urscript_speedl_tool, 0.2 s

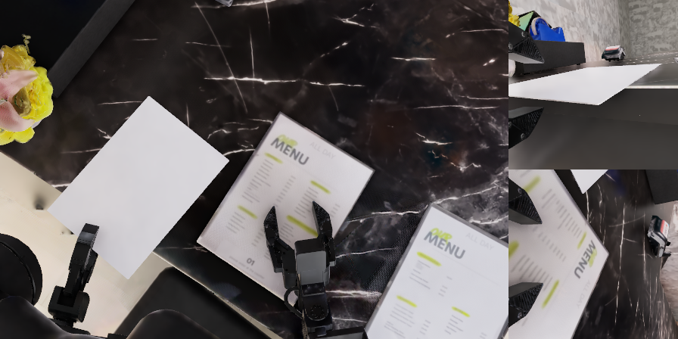R 74 1153 176, -10 53 84, 99 0 12, 70. L -303 1162 132, 20 19 96, -14 98 -17, 54. Camera 1172, 0 98 21, 100 0 0

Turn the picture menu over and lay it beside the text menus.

speedl(in_tool([0.000, 0.000, 0.000, 0.00, 0.00, 0.00]), a=5) # right
rq_move(81) # right
speedl(in_tool([0.002, 0.001, 0.001, 0.00, 0.00, 0.00]), a=5) # left
rq_move(122) # left
